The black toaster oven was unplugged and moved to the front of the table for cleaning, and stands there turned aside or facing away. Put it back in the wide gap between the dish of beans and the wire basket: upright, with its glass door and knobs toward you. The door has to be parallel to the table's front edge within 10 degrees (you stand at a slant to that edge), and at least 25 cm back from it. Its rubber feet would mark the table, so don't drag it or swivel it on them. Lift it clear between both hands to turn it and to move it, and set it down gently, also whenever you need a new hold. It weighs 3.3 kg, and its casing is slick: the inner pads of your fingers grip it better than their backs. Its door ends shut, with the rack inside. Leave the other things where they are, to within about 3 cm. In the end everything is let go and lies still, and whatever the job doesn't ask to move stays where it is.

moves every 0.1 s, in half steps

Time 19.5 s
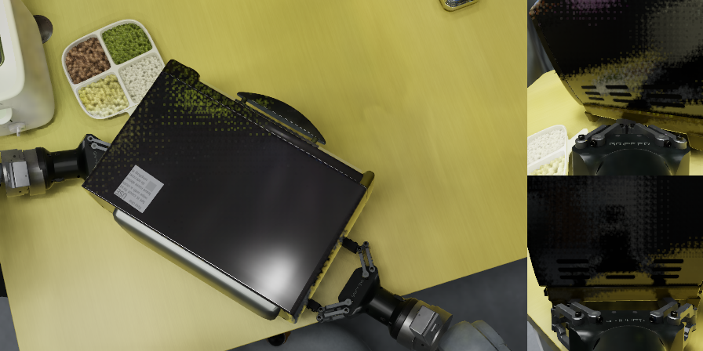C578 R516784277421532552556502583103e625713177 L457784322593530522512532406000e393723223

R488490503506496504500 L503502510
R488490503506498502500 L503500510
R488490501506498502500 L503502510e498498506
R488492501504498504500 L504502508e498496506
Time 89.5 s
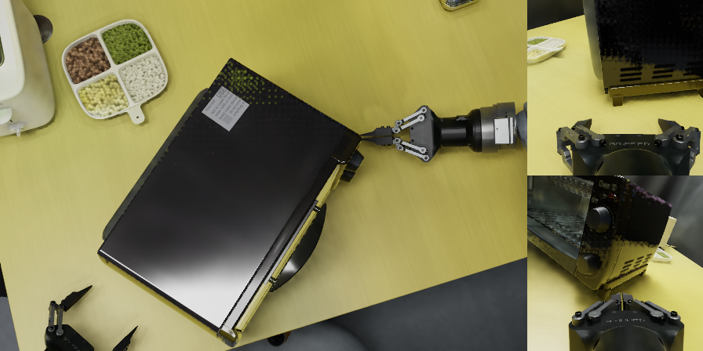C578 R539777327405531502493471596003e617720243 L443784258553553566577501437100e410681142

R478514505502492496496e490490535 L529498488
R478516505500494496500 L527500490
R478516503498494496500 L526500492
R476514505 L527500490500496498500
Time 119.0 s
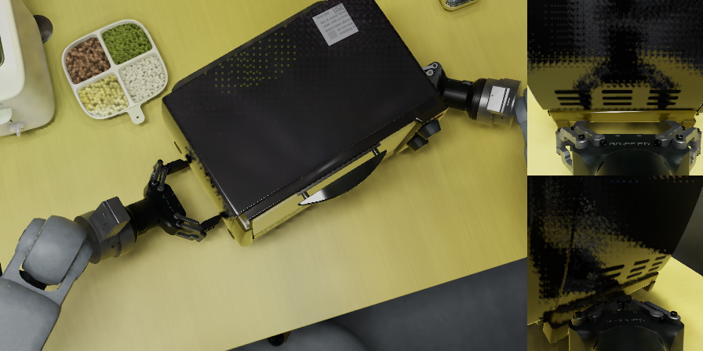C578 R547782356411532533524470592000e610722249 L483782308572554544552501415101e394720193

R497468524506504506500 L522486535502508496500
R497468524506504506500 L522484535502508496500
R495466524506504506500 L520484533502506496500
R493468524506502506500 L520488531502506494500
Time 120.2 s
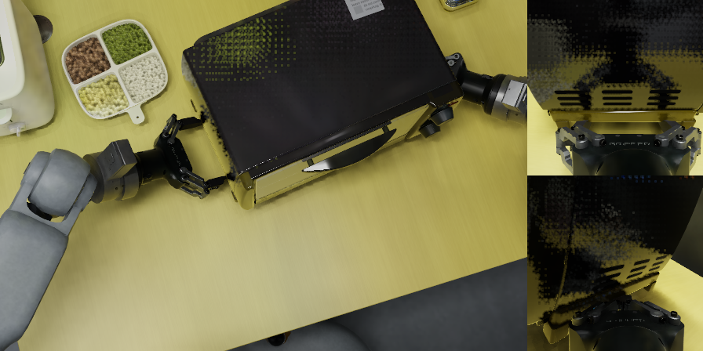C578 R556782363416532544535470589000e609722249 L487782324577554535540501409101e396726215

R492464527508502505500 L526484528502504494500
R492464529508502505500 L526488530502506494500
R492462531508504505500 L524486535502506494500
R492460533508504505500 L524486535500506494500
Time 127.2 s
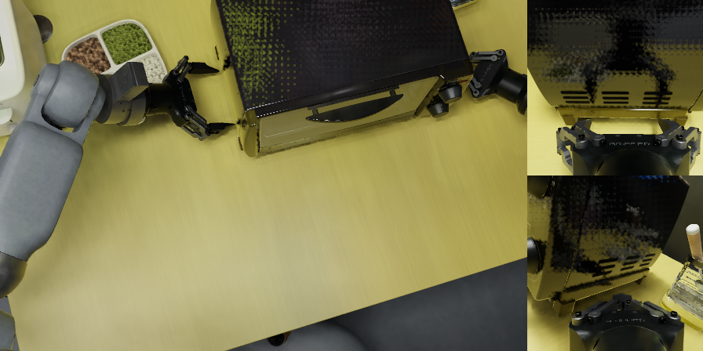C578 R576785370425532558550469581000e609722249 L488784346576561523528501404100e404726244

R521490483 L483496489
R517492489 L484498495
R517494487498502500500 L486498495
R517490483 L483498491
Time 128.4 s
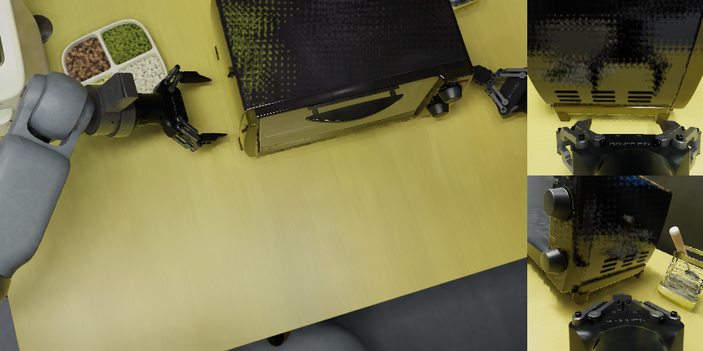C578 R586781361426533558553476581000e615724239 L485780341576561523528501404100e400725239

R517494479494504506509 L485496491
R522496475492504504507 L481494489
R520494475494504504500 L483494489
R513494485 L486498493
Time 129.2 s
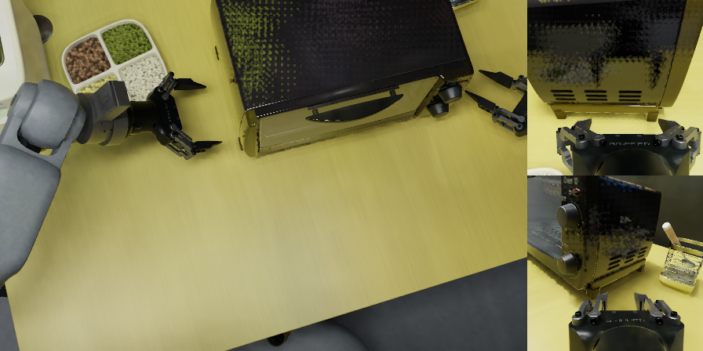C578 R591779352426532559559488580041e619724229 L483777337576561523528501404100e397723235

R511494483496502504500 L488498493
R509496483496500502540 L488500493
R509496481494502504540 L488498493
R513496479494502504537 L485498491
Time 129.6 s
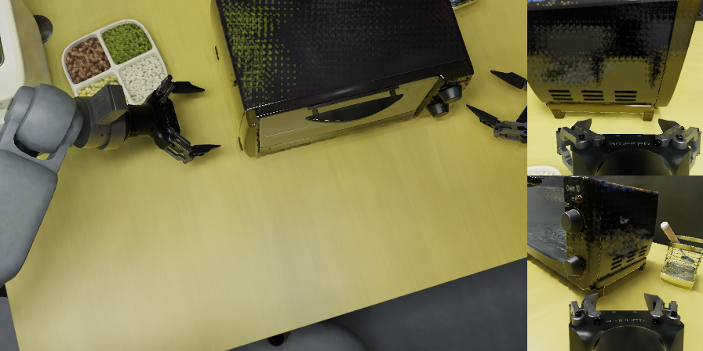C578 R592778348426532559560492580077e621723226 L482776335576561523528501404100e395723233

R509496479494502502519 L486498493
R509494483496502502508 L488500493
R509494485496502502500 L488500493
R507498488 L488502495
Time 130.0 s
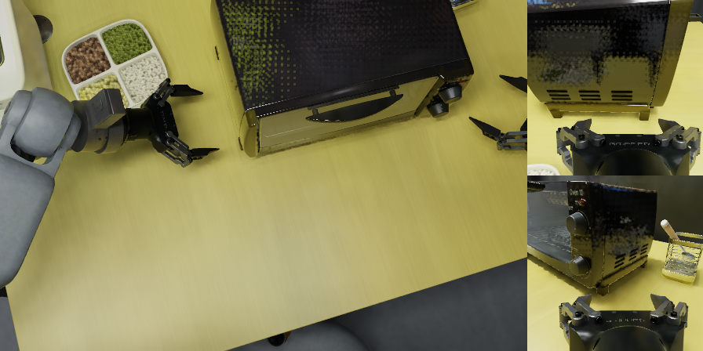C578 R594777345426533559561496579090e622723222 L482775333576561523528501404100e394722232

R503496488498500502512 L488502497
R501496488498500502512 L490502497
R503496490496502502509 L492502495
R503496490 L492504495
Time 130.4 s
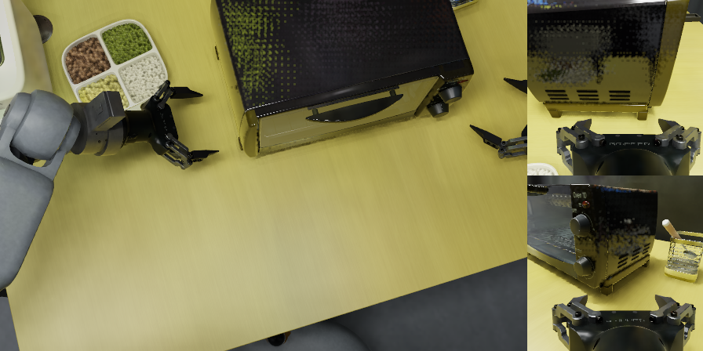C578 R593777343426533558561498579101e623723220 L482775332576561523528501404100e394722231

R501496490 L490504495
R501496490 L490502497
R504494492498500502500e511490491 L490502497
R504494492e511490491 L490502497
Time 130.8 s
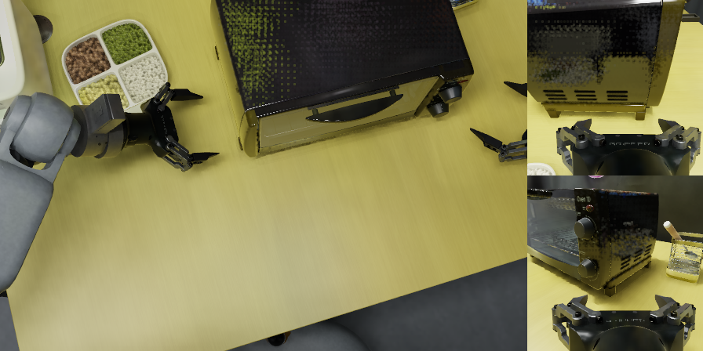C578 R593776342425532558561499579102e624722218 L482774331576561523528501404100e394722230

R504500494 L490504497
R498498494 L490502499
R496498494 L490502497
R496496494 L490502497
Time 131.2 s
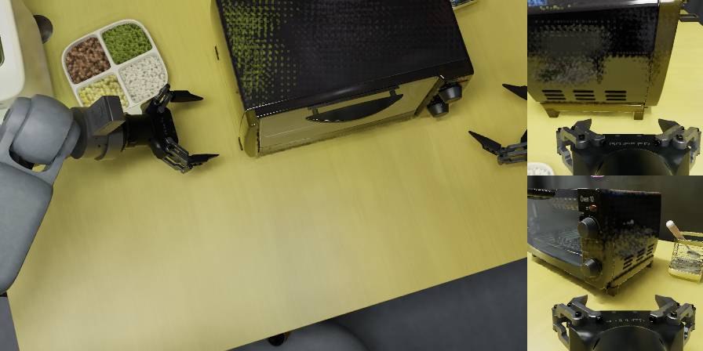C578 R592776340425532558561500579102e624722217 L482774331576561523528501404100e393722229

R496494496 L490502497
R498496498 L490500497
R502496498 L488502499
R504498500 L490504501
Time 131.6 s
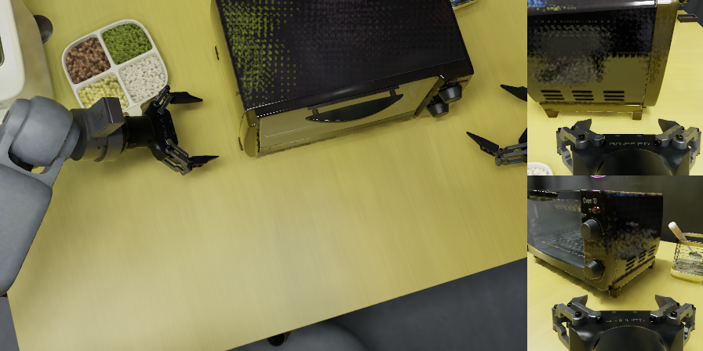C578 R591775340425532558561500579102e624721216 L482774330576561523528501404100e393721229

R504498500 L490504501
R504498500 L490504501
R504498500 L490504501
L492504500
L494502500
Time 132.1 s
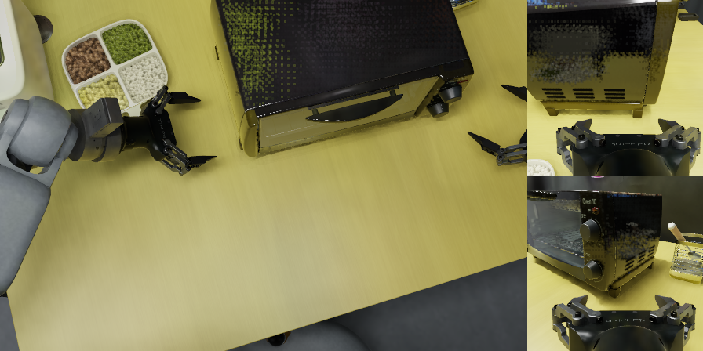C578 R592775340425532558561500579102e625721216 L481774330575562523529501404100e393721229

hold
hold
hold
hold
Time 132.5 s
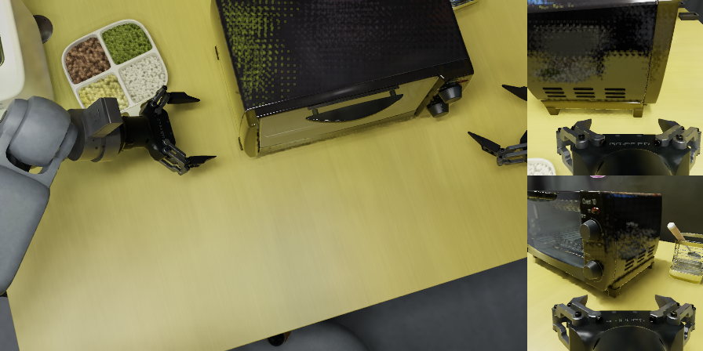C578 R592775340425532558561500579102e625721216 L481774330575562523529501404100e393721228

hold
hold
hold
hold
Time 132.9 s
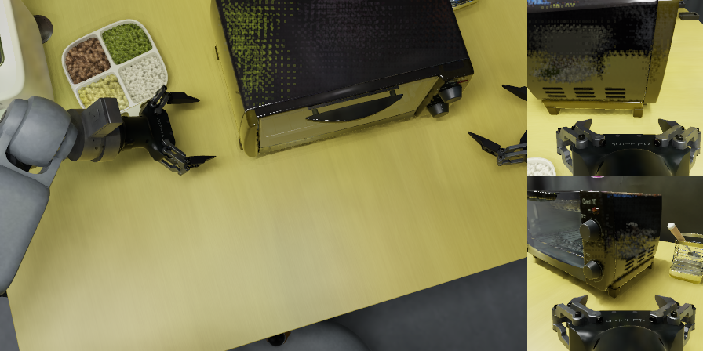C578 R592775340425532558561500579102e625721216 L481774330575562523529501404100e393721228

hold
hold
hold
hold
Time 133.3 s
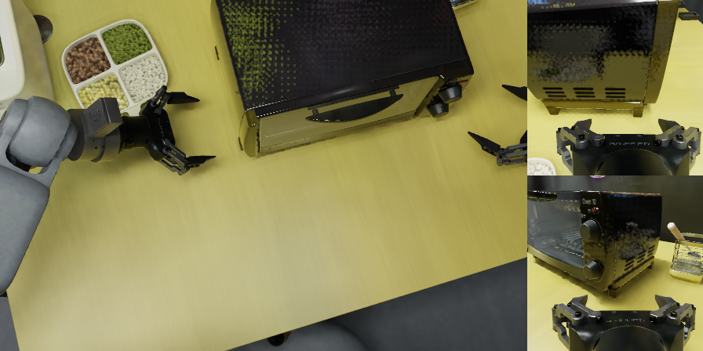C578 R592775340425532558561500579102e625721216 L481774330575562523529501404100e393721228

done
